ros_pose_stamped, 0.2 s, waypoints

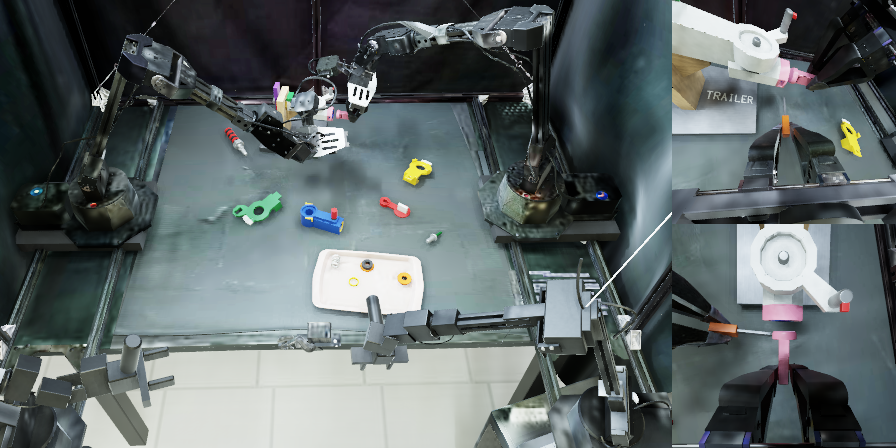R 246 -86 102, 6 26 -96, 98 -19 1, 8. L 180 -29 69, 71 -41 -57, -23 -90 37, 9. Camera -883 -16 1017, 65 -2 -76, -2 -100 0
right_pose: {position: {x: 0.2456, y: -0.0862, z: 0.1023}, orientation: {x: -0.763, y: -0.632, z: -0.108, w: 0.081}}
right_gripper: {position: 0.0080}
left_pose: {position: {x: 0.1796, y: -0.0293, z: 0.0686}, orientation: {x: 0.886, y: -0.028, z: 0.408, w: 0.221}}
left_gripper: {position: 0.0091}

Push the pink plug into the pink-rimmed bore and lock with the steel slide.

right_pose: {position: {x: 0.2461, y: -0.0786, z: 0.1017}, orientation: {x: -0.759, y: -0.637, z: -0.107, w: 0.088}}
right_gripper: {position: 0.0000}
left_gripper: {position: 0.0000}
